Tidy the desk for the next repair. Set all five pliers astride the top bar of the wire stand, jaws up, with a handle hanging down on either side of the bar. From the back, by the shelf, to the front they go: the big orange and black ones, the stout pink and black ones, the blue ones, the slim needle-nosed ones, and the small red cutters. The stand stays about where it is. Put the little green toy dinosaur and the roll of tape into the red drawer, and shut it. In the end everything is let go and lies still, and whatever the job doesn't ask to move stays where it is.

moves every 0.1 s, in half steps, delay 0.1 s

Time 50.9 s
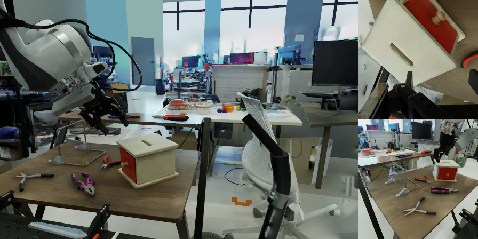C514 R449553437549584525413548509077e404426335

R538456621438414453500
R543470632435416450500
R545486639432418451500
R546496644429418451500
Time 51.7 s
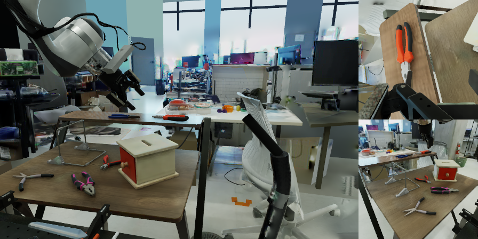C514 R462541474565572525477550417077e407442353

R541540614432438458500
R538542604438444460500
R530542588447452467500
R525540578453458469500
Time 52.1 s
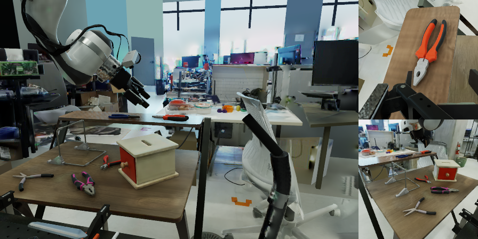C514 R469545487571567524513522403077e410456362

R518536560463468476500
R512534548471474479500
R504528535479484485500
R498524526487490488500
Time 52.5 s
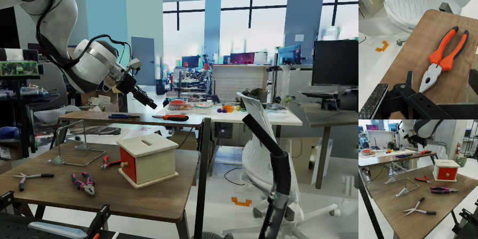C514 R473549494573563524528505404077e412466367

R494518518491494491500
R491512513493496493500
R489510509495498494500
R487508508496498495500
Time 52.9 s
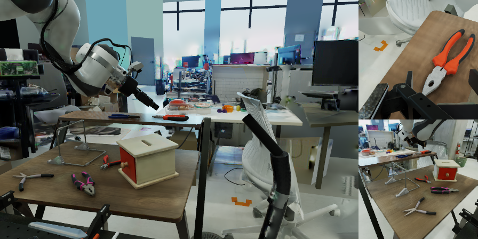C514 R474549495574562525530502405077e412470368

R485510507
R486512505
R488510503
R489508502
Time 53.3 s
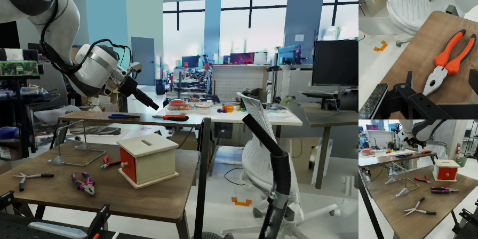C514 R473550496575562524531501405077e412471368

R492502501
R496498502
R500496500
R503496500
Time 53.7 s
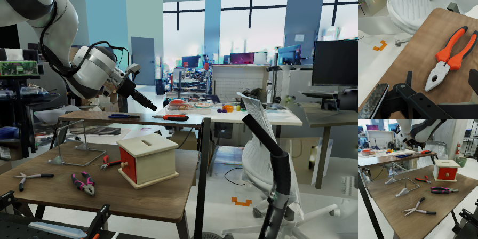C514 R472551496575561524531500405077e411472369

R504498498
R504498498
hold
hold
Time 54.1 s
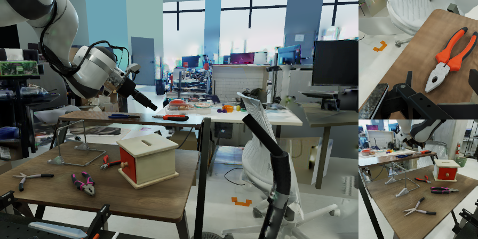C514 R472551496575561524531500405077e411472369

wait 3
R498504499
R500506497
R505514496
R508520496
R514530498
R517538500
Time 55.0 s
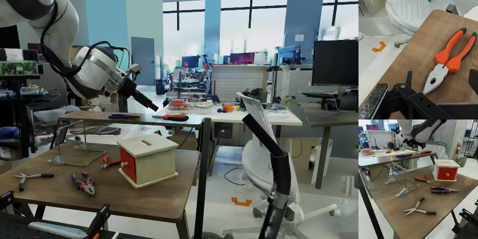C514 R474552495576561523530499405077e412473369

R519540504
R521542508
R519536514
R519530518505498504500
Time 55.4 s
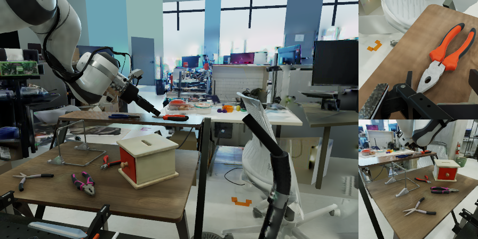C514 R476557494576561521530497405077e412475369

R513522519506498505500
R510516520506498505500
R504512518506496505500
R503510517505496504500
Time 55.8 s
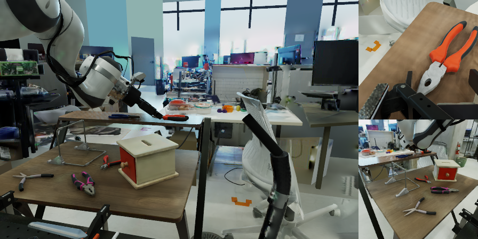C514 R478559494577561522529497404077e413478370

R501510516505496504500
R501508516505496504500
R502508514505498504460
R502506511504498505460
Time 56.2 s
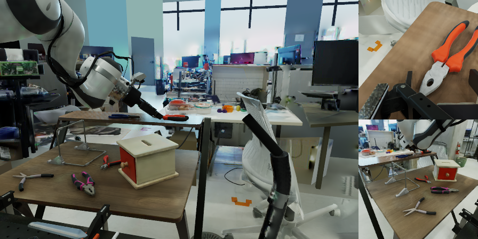C514 R478560495576561523530498405074e413479370

R503506507502498504460
R499504504502500504460
R497504500500500503460
R496504499499500502460
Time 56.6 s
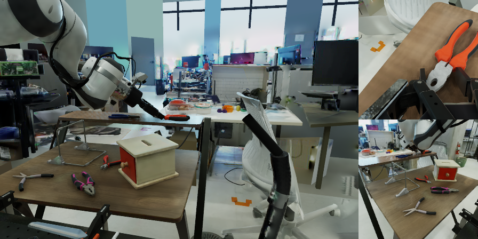C514 R479560497575561524531500405037e414480370

R497504498499500502464
R497504498499500502473
R498504496499500502475
R498504496499500502476
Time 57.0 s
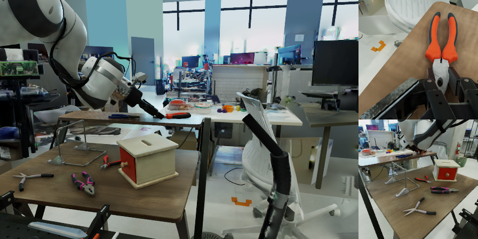C514 R478560497575561525531500405025e414480370

R498504496499500502476
R498504496
R498504496
R498504496
R498504496
R498504496
R498504496
R498504496
R498504496
R498504496
R498504496
R498504496
R498504496
R498504496
R498504496
R498504496
R498504496
R498504496
R498500496
R498498496
R497488498502502501490
R497480498503504502490
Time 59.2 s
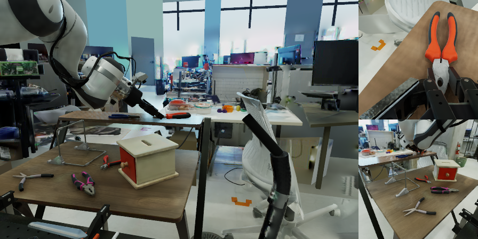C514 R478560497575562524531500405025e414479370

R491466496511508505490
R485452494519512508490
R470434490531520515490
R461416486540526519490
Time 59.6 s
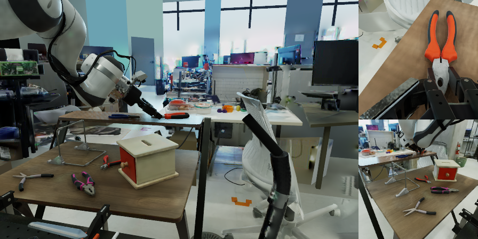C514 R475559496572565525527507404025e414475369

R444398479550536524490
R431384472556542525490
R413376464564548531490
R397376455569554538490
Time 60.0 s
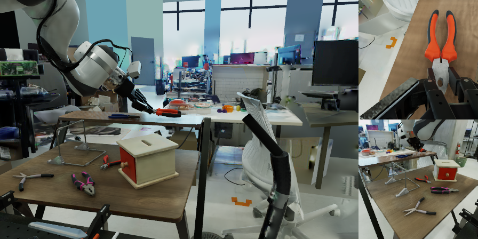C514 R464550494565570529506534406025e411462365

R385380444573560543490
R378386436570562546490
R370394433568564549490
R370400433567566551490
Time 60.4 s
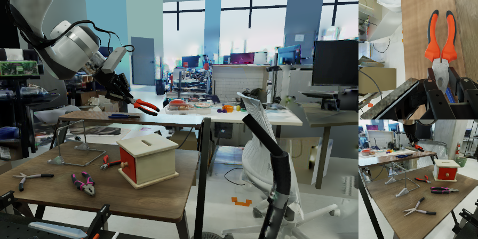C514 R441539489555575537468560427025e404446356

R371408439566568553490
R375414444563570556490
R386426457561572559490
R395432468558572559490
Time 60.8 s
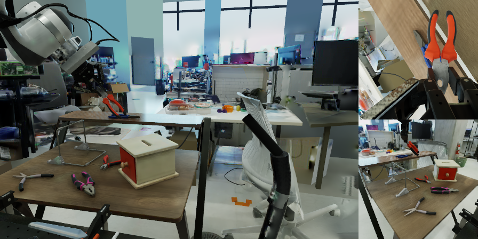C514 R416532481544579543429560463025e399434346

R414442482553568556490
R429448493550564554490
R448456504543558546490
R462460512538552543490
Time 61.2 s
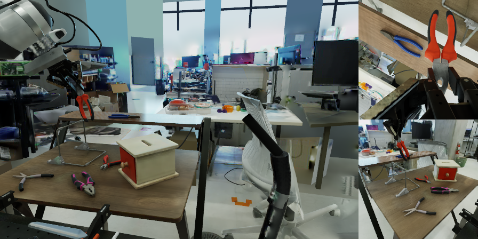C514 R399529477534581549408538501025e395430340

R479464519533542533490
R492464524527536527490
R506466526520526517490
R513466527516520512490
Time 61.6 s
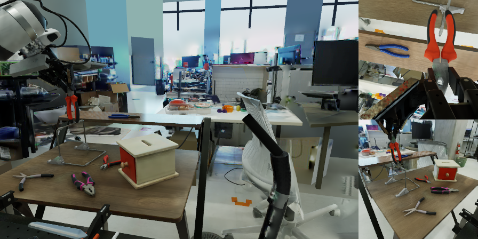C514 R393529477528581552404520521025e394429339

R516468526512514504490
R518466526510510500490
R518466526510506497490
R520466524508506496490
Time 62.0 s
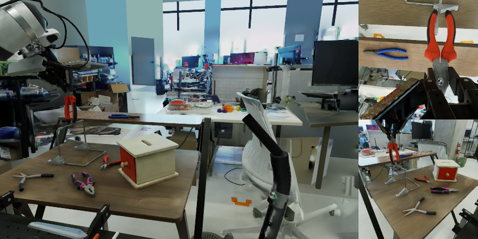C514 R393529477527581552405516525025e394429339

R521466525508504496490
R517468525506504495490
R512474521506502495490
R505484514
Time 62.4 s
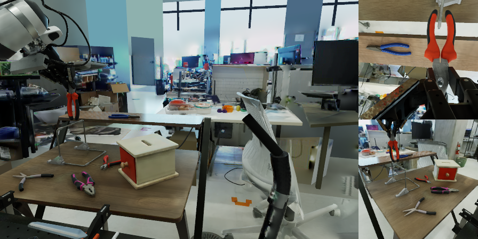C514 R395526479529579554405516527025e394429339

R503496507
R502502501
R504506501
R504506501
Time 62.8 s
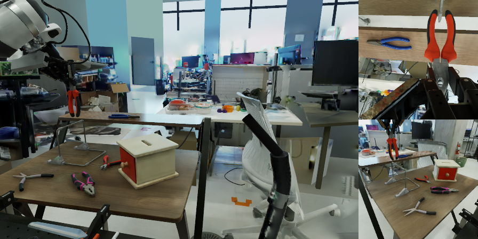C514 R395525480530578555405517527025e393429339

R504506501
R503504500
hold
hold
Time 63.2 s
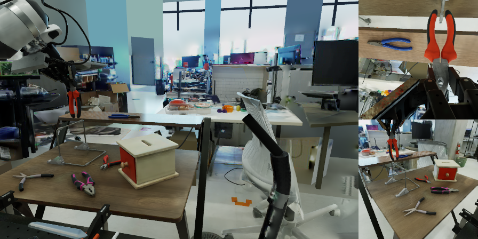C514 R395525480530578555405517527025e393429339

hold
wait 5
R500502500502498501490
R499504502503498502490
R500506503505496504490
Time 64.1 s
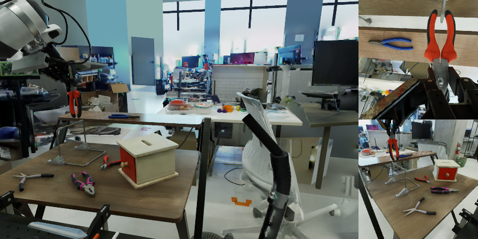C514 R395525480531578555406518528025e393429339

R502508504506496505490
R501508506510494507490
R501514506510494507490
R502520504510492507490
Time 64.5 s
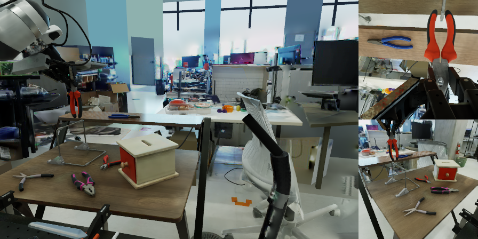C514 R396526481530577557405517528025e393430340

R500528500506494505490
R498532499505494506490
R496540499504496505490
R494546501504496505490
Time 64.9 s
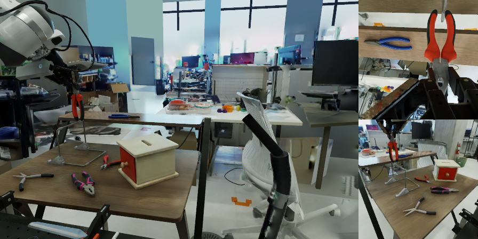C514 R396530482529576559405516527025e393432342

R496554502502496504490
R496558505502496504490
R497558508502496504490
R496556509504496505490
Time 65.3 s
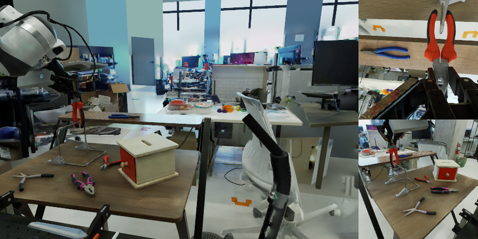C514 R397539481529576558405516527025e391435345

R496548512504496505490
R496542512505496504490
R495530511505496504490
R495522511505496504490
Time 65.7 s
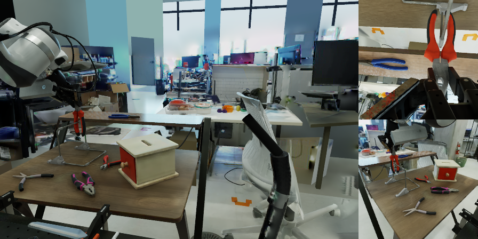C514 R397546482529576558405516527025e389438348

R494514508505496504490
R495506506504496505490
R495502506504496505490
R496498505504496505490
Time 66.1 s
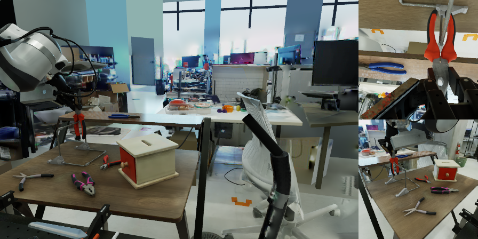C514 R397548482529576559405516527025e388440350

R496498505502496504490
R496498505502496504490
R496498505502496504490
hold
hold
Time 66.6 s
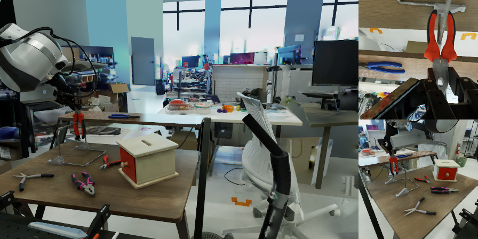C514 R396548483527575560404514526025e388440350

hold
hold
hold
hold
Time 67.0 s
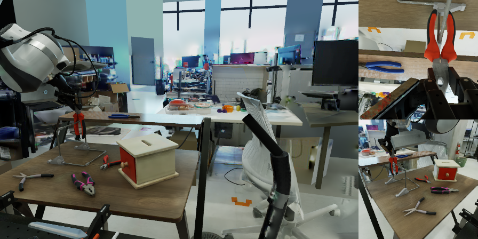C514 R396548483527575560404514526025e388440350

R498502499500500500520
R498502499500500500520
R500502497500500500520
R501502498500500500511
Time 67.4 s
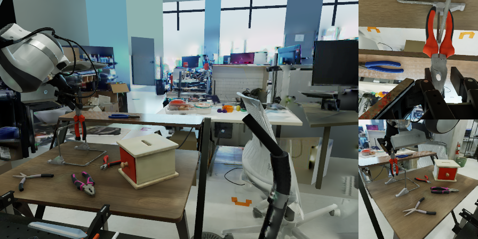C514 R396548483526575560404513525042e388440350

R502504497
R501504496
R501504496
R498504496
R498504496
R500502497
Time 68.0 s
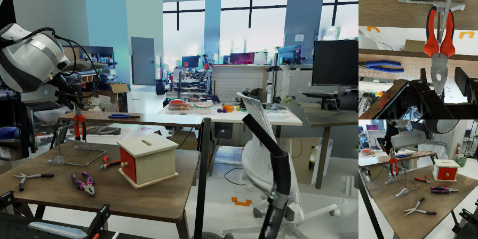C514 R396548483526575560404514525044e388440350

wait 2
R501496496
R499492494
R495484489
R495474484
R493462475498504506500
R495452466495508511500
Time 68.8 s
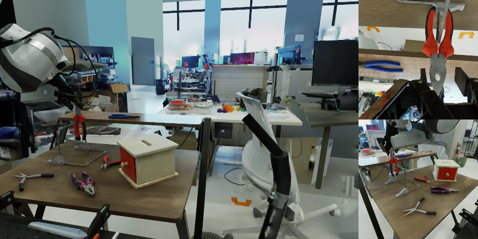C514 R395547483526575561404513525044e389439349

R498448452490516520500
R503448438486522527500
R514454419481532536500
R522458402477538542500
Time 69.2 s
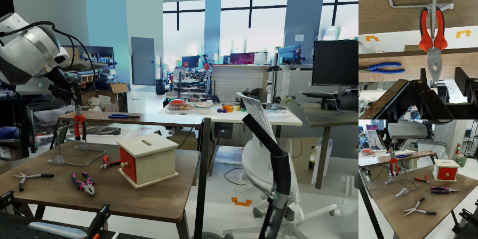C514 R395541479521580556407500536044e393434345

R530472383472548552500
R538484369471556558500
R544504354471564563500
R551518344470570565500
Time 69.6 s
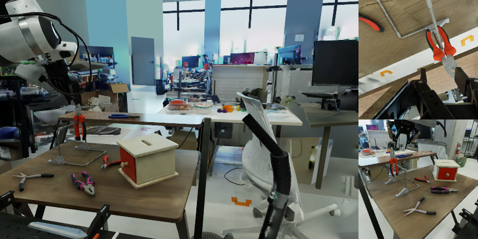C514 R401540466509590542425479563044e401427337

R556534333472574566500
R558542327473576564500
R560552326477576562500
R560558326479578559500
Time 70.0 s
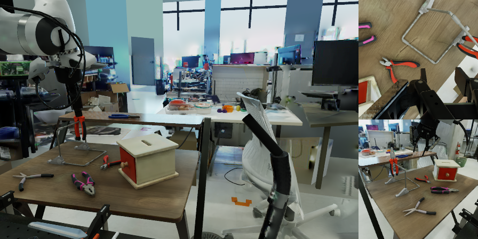C514 R413548445492595531469468589044e407422330

R556564333482578559500
R552566343485580558500
R545568362491580557500
R539570378494580560500
